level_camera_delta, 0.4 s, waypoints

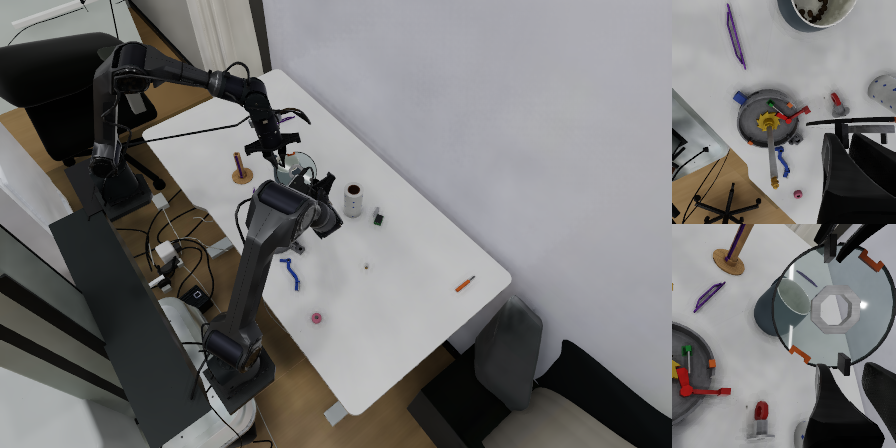R -68 914 720, -22 49 84, 62 -60 51, 28. L -150 876 771, 16 98 -6, 97 -15 19, 13. Camera 1095, 0 84 55, 100 0 0

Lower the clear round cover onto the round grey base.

R503505519500501498501 L500500500500500500487
